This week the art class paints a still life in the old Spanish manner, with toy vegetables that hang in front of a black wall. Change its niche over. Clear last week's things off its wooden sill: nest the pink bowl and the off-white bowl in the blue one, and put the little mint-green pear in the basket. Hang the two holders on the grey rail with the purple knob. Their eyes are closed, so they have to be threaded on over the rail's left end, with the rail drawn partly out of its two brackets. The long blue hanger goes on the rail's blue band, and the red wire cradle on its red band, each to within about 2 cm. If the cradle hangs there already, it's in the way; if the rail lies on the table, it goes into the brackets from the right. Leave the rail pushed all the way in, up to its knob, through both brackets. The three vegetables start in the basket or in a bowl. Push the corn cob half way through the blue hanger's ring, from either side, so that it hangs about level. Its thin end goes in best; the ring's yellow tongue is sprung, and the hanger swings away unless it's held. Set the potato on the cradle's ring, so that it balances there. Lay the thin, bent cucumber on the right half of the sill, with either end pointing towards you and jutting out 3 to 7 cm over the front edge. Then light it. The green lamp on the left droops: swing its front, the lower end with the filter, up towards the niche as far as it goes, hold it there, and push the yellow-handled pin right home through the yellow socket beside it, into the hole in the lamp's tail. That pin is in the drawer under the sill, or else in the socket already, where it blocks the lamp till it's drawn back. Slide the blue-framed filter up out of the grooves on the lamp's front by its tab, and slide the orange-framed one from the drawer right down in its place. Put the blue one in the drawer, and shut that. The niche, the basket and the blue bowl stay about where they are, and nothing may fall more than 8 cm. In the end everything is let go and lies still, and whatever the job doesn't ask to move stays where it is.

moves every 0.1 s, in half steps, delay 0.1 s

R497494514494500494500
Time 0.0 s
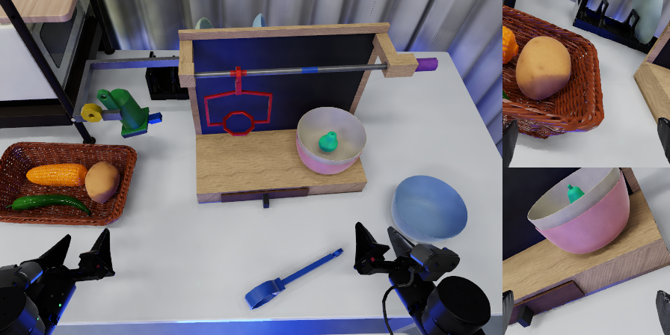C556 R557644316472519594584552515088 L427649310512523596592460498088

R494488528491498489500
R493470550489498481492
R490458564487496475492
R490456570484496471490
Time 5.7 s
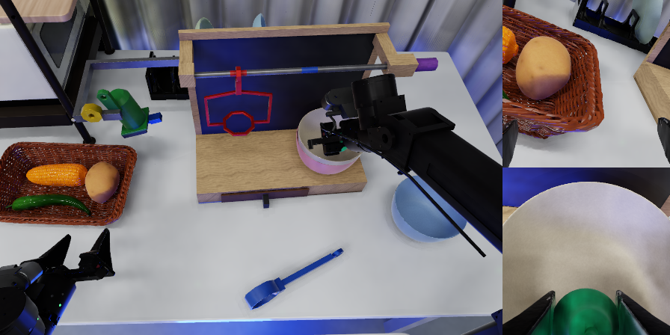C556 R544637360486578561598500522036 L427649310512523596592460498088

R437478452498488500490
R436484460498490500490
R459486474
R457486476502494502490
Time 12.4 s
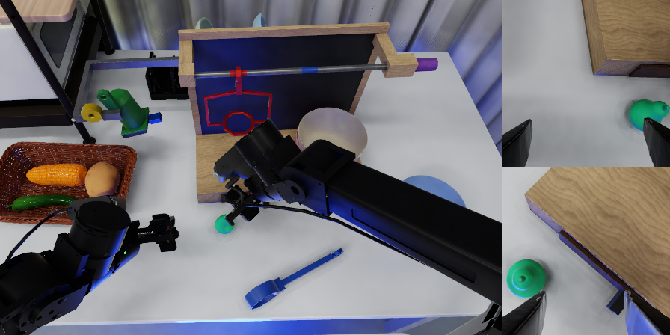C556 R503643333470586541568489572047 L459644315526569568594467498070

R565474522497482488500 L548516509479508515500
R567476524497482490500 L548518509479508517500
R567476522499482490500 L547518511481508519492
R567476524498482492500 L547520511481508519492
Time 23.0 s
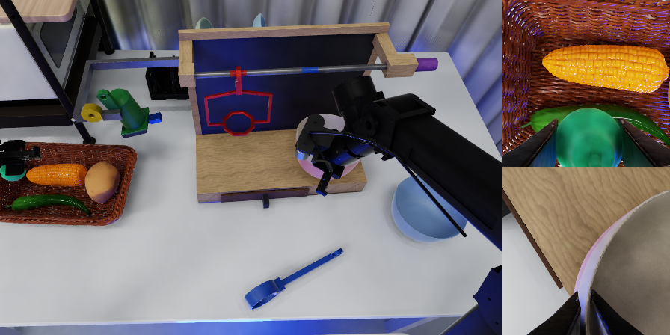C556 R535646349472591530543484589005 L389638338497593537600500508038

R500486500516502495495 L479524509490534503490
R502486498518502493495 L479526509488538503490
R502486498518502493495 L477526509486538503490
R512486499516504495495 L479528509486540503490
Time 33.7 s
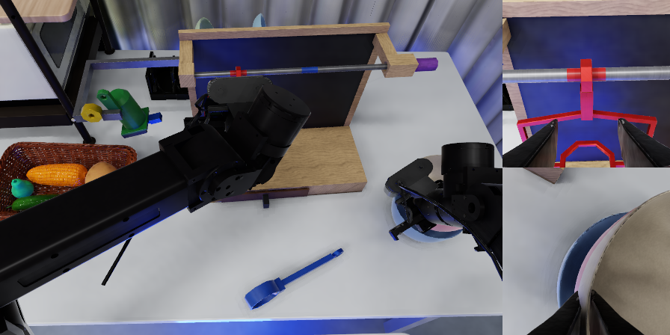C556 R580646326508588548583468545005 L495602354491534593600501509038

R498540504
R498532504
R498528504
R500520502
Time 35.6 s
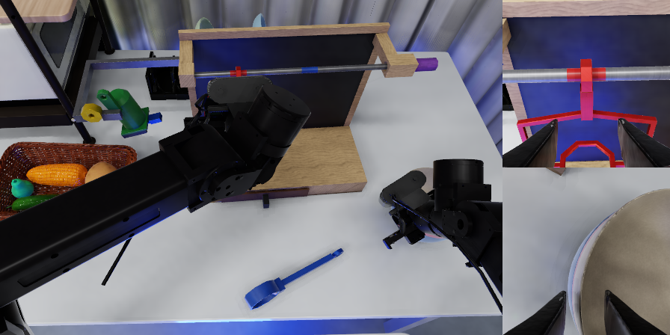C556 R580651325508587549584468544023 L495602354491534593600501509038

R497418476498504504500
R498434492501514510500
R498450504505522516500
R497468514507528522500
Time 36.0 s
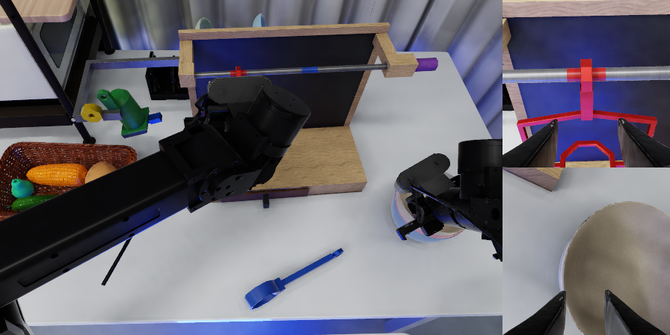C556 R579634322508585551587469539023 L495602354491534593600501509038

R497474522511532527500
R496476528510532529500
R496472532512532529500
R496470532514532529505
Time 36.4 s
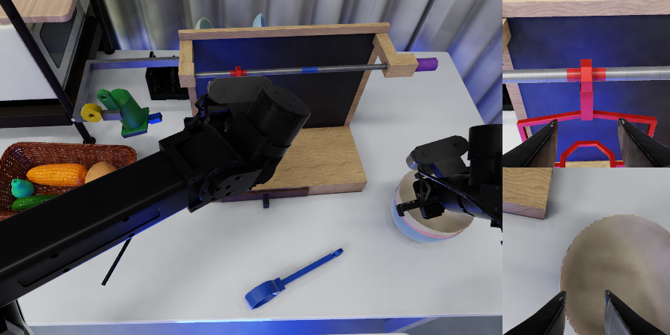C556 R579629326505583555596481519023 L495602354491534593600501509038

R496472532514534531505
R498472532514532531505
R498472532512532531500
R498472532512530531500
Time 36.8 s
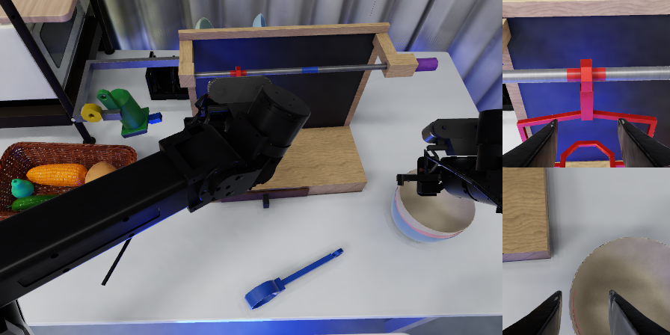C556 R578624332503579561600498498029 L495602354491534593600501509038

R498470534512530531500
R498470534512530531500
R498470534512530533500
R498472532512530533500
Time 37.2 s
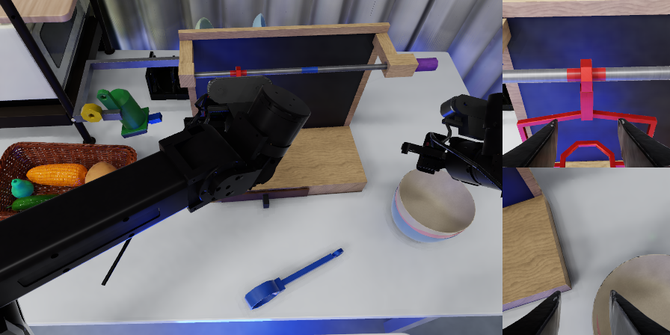C556 R578619338500575566596517480029 L495602354491534593600501509038

R498470532512530533500
R498470534512528533505
R500470534512528535505
R500470534512528535505
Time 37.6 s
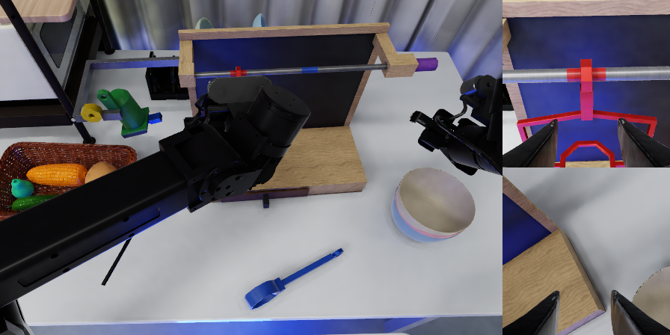C556 R577615344498570571586538465032 L495602354491534593600501509038

R500470534510528535500
R500468534510526535500
R500470534510526535500
R500470534510524535500
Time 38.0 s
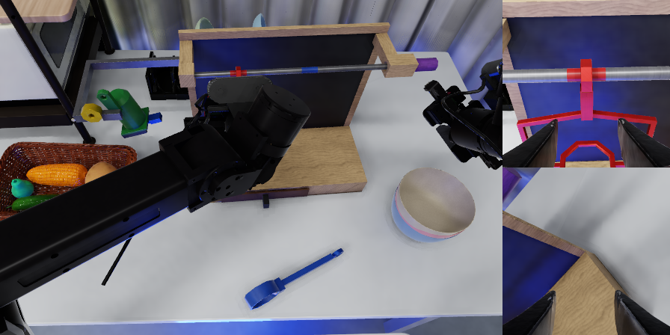C556 R577609350496565576569557455036 L495602354491534593600501509038

R500470534510524537500
R500470534510524537500
R500470534510524537500
R500468534510522537506
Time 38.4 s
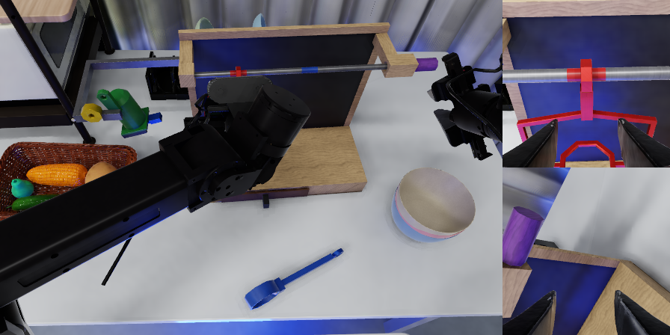C556 R576604356494560580546573449036 L495602354491534593600501509038

R500468534510522539506
R500470534508522538505
R500472534508520536500
R502476528506516530500
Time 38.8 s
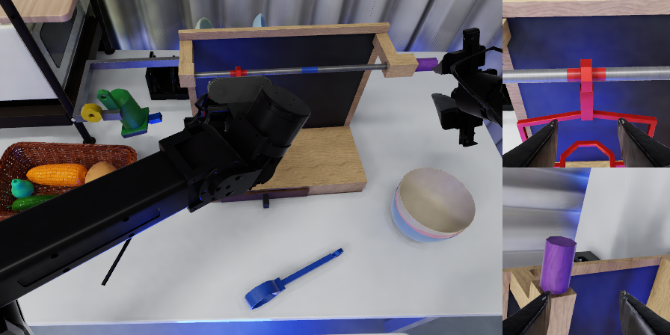C556 R576598362492554584520583449042 L495602354491534593600501509038

R503480522507514524500
R501488512503508514500
R502496506502504504500
hold
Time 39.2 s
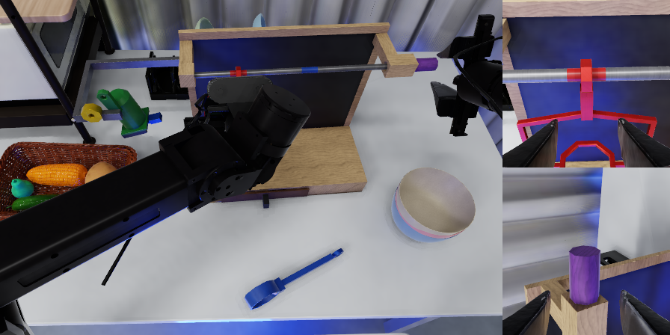C556 R576595366491550586505587450042 L495602354491534593600501509038

hold
hold
hold
R501508514 L497504512
R501514526 L495508526
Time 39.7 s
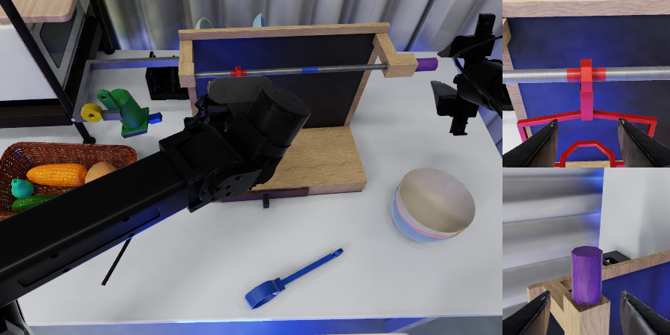C556 R576595366491550586505587450042 L495602354491534594600501510038

R498520534 L496514540
R498516536 L500516544
R496512532 L502514540
R498510528 L500512532
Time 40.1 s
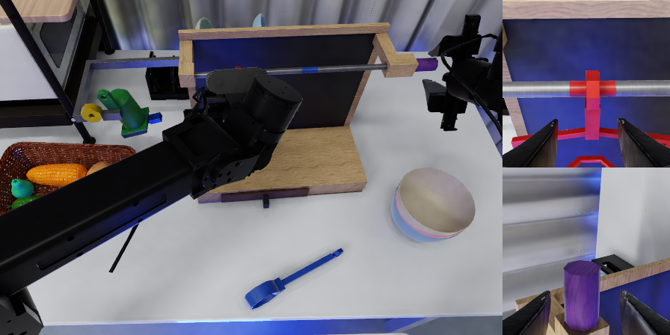C556 R575599372491551586505586450042 L493605361489534593599501511038

R499506522 L503508524
R499504518 L503506518
R499500510502500500467 L503504510500502500462
R500498504502500500467 L504502504500502500462
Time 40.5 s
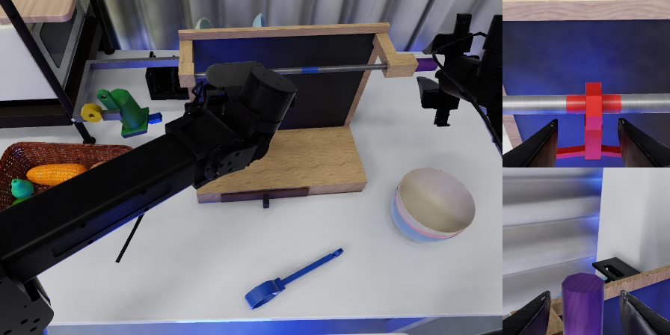C556 R575601376491550586506586450037 L493607365490534593599501511031

R502498502500500500479 L504500500500502500476
R502500500500500500487 L504500500500502500491
R500500500500500500487 L504500500500502500491
R500500500500500500487 L504500500500502500491
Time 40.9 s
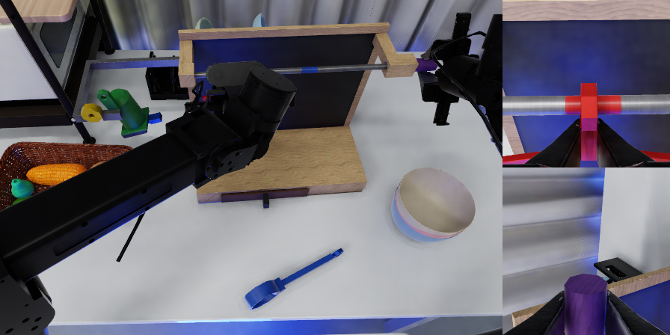C556 R575601376491550586506587450023 L493607366490534593599501511010

L504500500
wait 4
L502498500
R512500501
R524500503 L500496500
R540498504
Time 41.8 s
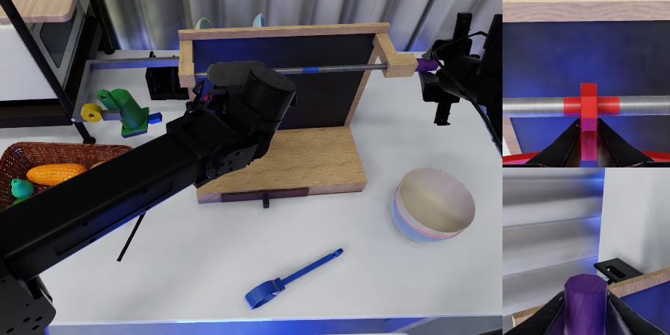C556 R576601376491550586505587450023 L494606366491534594600500510010

R550500507
R556500505
R554500507
R544500504
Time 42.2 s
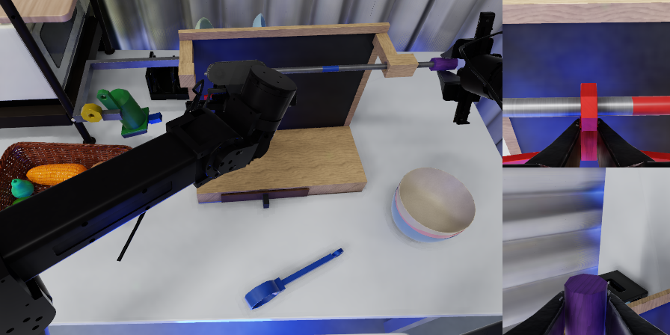C556 R585601377492550586505587450023 L494606366491534594600501510010

R534500504
R518498503500500498517 L498502498
R506500500500500500517 L498504498
R500500500500498500513 L496508498
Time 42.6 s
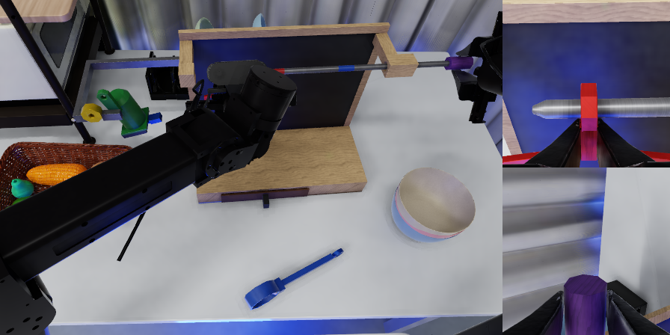C556 R591601378492550586505587450032 L493606366490534593600501510010

L494510500
R501494486 L486508499
R502486472 L480506499
R491490447494496500500 L470502498
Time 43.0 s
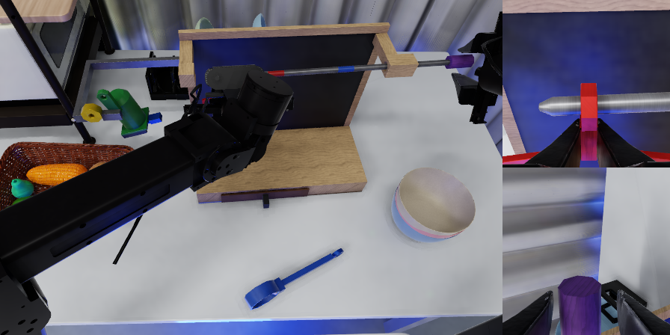C556 R591601377492550586505587450039 L492608365490534593600501510010

R478496431488494501500 L464502498
R464518430480490503500 L464502498
R457534436476488505500 L470502496
R453542441474488505500 L476502497
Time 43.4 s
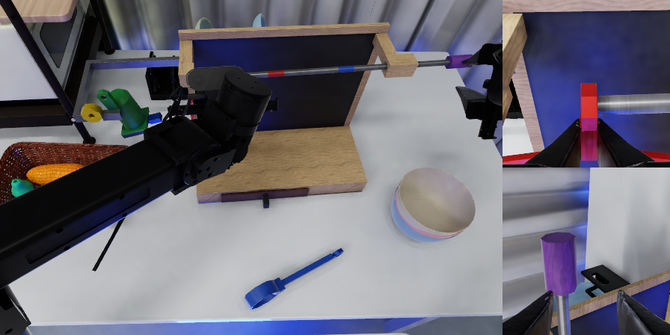C556 R588600365489556582506583445039 L486608365490534593599501510010

R451542441474488505500 L480502499
R451540441474488503500 L484500499
R451542441474488503500 L486500499
R470530460482492501500 L492500500
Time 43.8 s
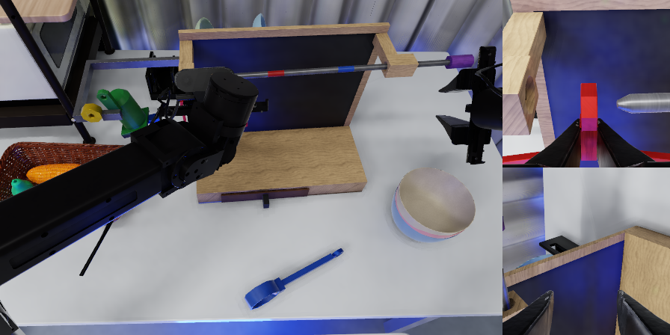C556 R579607355481567571508574433039 L482609364490534593599501510010

R472528460484492499500 L497502490
R464534454480490497500 L501502478
R455540441474488499500 L502500472
R472528460482492499500 L499500480
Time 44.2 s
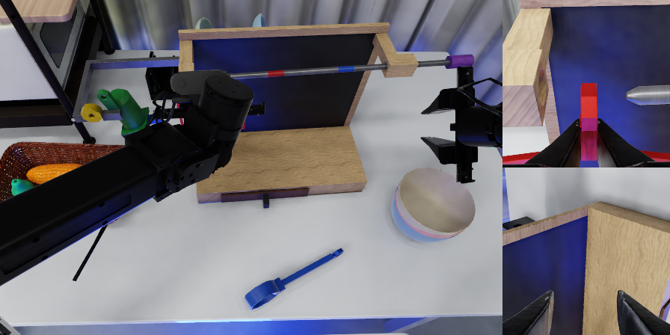C556 R572613347477575562512565425039 L482609363491534593600501509010

R476532461482494497500 L494502472
R468540456480492495500 L488504459
R459550446474488495500 L489500449
R463554448474488495500 L475500451
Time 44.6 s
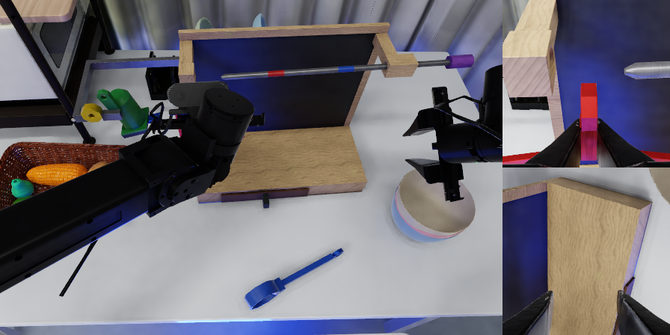C556 R566620340475582551518556419039 L481608356491534594600501509010

R467558450474490495500 L456502454
R467558450474490493500 L446500457498496500491
R480536467484494495500 L465498474
R482536467484496493500 L457500474
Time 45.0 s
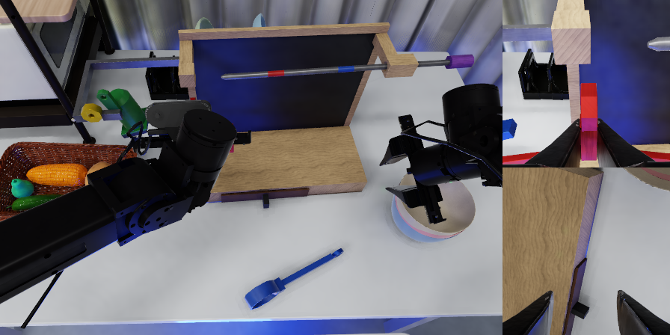C556 R559630332475590536526542413039 L476607348492534594600501508010

R476546463480494491500 L442502467
R469558452476490491500 L430500460
R482538467482494495500 L457498476
R484538467482494493500 L457500476
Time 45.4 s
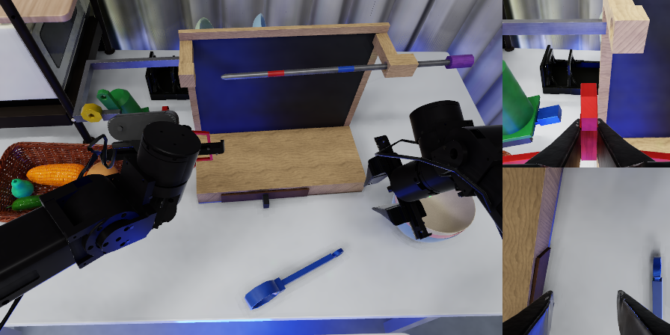C556 R554638325477594525533532411039 L466606342491534594599500510010

R476546461481492489500 L448506469
R469560450477490487500 L432500460
R484538467484494491500 L457498476
R486536471484496491500 L459504474
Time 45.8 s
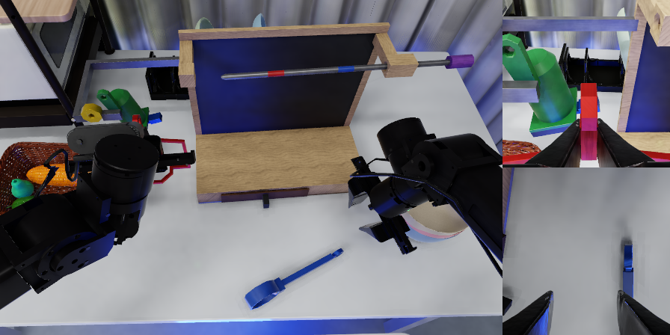C556 R549646319481597514540520411039 L456606336490534594599499510010

R480544467483492487500 L448504467
R470556454477490485500 L432498458
R478544461483492487500 L436498460
R488532471486496491500 L444502465
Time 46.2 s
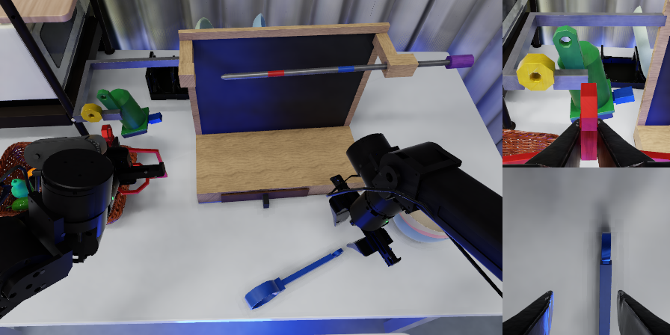C556 R544654313486599503547509412039 L446605330490534594599499511010

R495522480490498491500 L454504471
R497518482492498494500 L463504476
R499514484492500494500 L473504480
R503508488494500496500 L479502485
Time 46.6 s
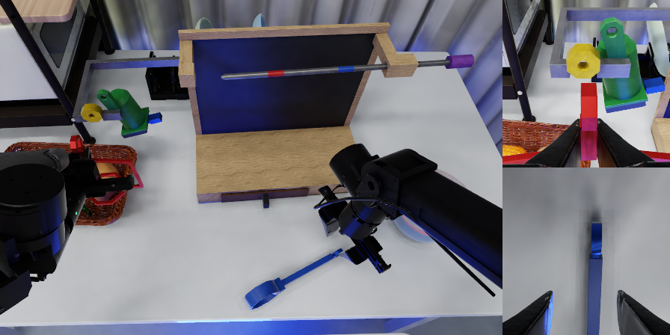C556 R541658310489599498550504413039 L437605325490534593599500511010

R505504490496502496500 L483502487
R506500492 L485502487
R507500490 L485502489
R506500492 L485502489
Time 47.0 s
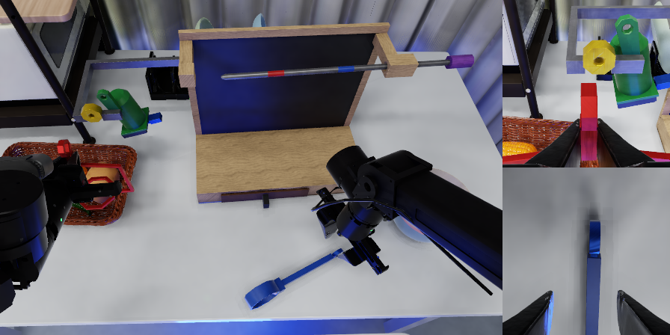C556 R541659310490599498550503413039 L434605323490534593599500510010

R506500492 L487502489
R506500492 L487502489
R506500492 L492504494
R506500492 L496504496
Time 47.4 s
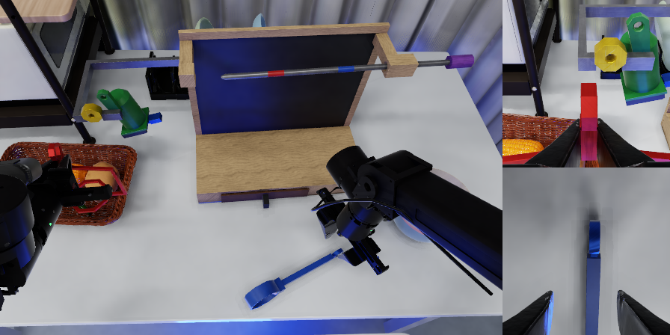C556 R541659310490599498549503413039 L432605322490534593599500510010

R506500492
R504498494
R502498496
hold
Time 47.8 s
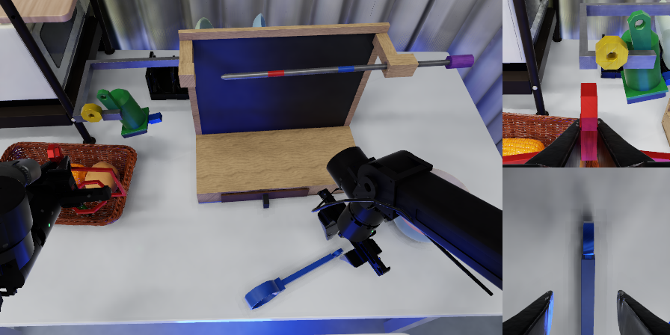C556 R542659309491600497549501413039 L431605321491535593599500510010

hold
hold
hold
hold
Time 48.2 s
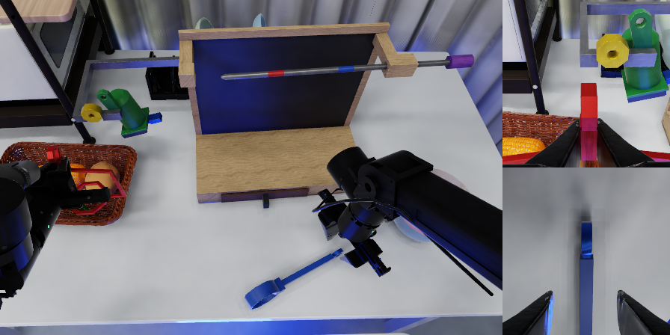C556 R542659309491600496549501413039 L431606321491535593600500510010

hold
R500516500
R500530500
R500546502
R500554504
R500550506
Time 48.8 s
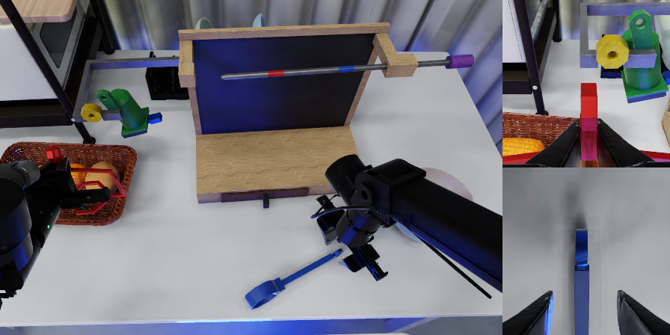C556 R542665308492600496549500413039 L431605321491534593600500510010

R498542508
R498532508
R500524504
R500514504500498500460
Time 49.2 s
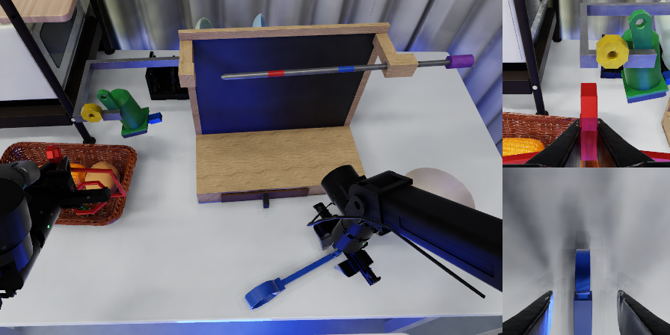C556 R542672308491600496549501413039 L431605321491534593600500510010

R500506502500498500460
R500502502500500500474
R500502502500500500489
R500502502500500500489
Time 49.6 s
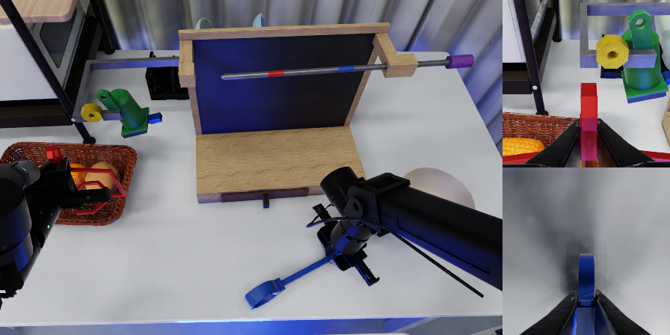C556 R542673308492600496549500413011 L431605321491534593600500510010

R500502502500500500489
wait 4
R500478502
R502452500
R498422498502496500490
R498406496504494500490
R490416499510486499490
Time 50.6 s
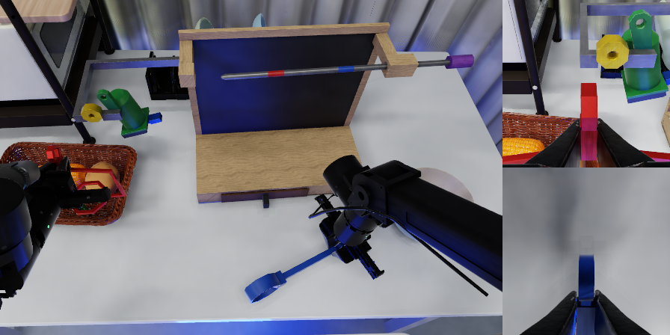C556 R542663310492600498549503413011 L431605321491534593600500510010

R484436503516480497490
R477454509522472495490
R473460515526470495490
R471462520530470494490
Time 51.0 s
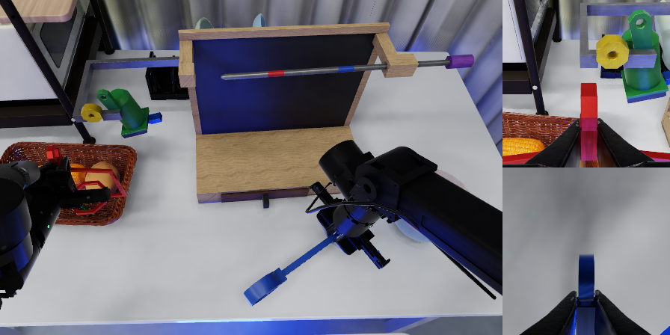C556 R538652311493599508560511421011 L431605321491534593600500510010

R469462524532470494490
R469462526532470494490
R469460526534470494490
R467460526534470494490
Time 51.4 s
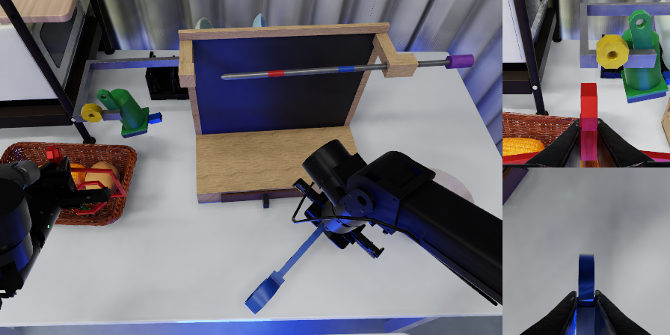C556 R534647315495597523573520434011 L431605321491534593600500510010

R466458528534470494490
R464456530536472494490
R464454530538472492490
R462452530538474492490
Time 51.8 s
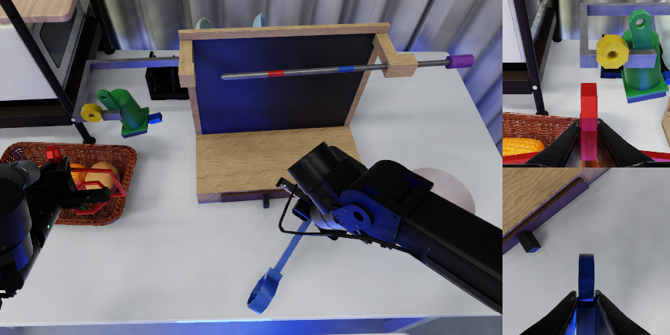C556 R527640319493590544586528456011 L431605321491534593600500510010

R462450532538476492490
R462448532539476490490
R462446532541476490490
R460446532541478490490
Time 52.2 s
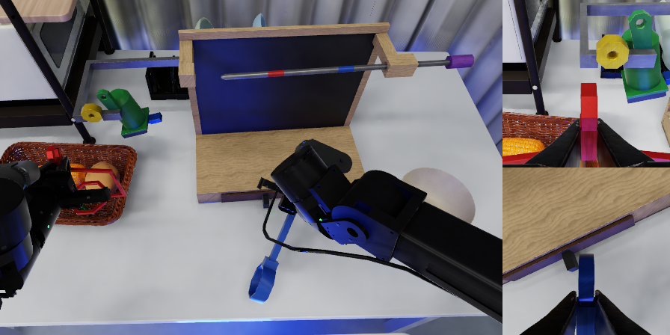C556 R521633324491579561593529477011 L431605321491534593600500510010

R458446534543480490490
R456446534543482490490
R456448536543482488490
R450452537543484488490
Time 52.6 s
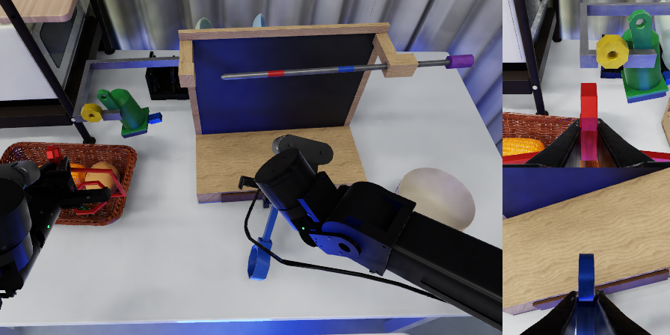C556 R514625330487563577597525496011 L431605321491534593600500510010

R446456541543486488490
R440458543545490490490
R437454545545490490490
R435452545545494490490
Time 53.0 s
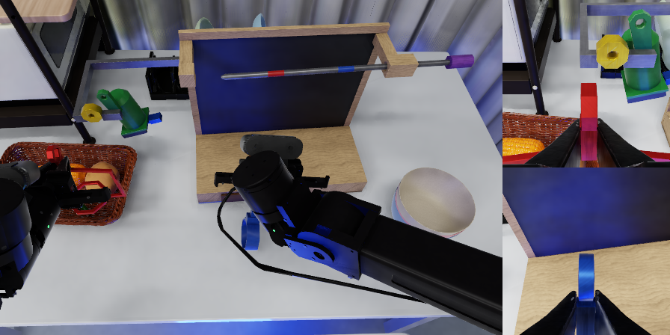C556 R504620337485543589598516509011 L431605321491534593600500510010

R435450545544496492490
R454460532532498496490
R456456532530500498490
R448454535534502498490
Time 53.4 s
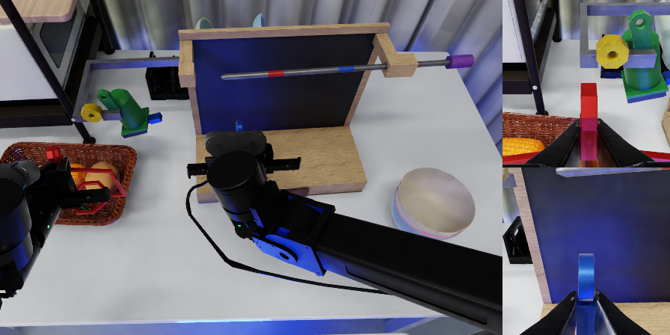C556 R494615345485524596599507514011 L431605321491534593600500510010

R448460531530502498490
R450460537528502498490
R454458542526502499490
R462466536522502501490
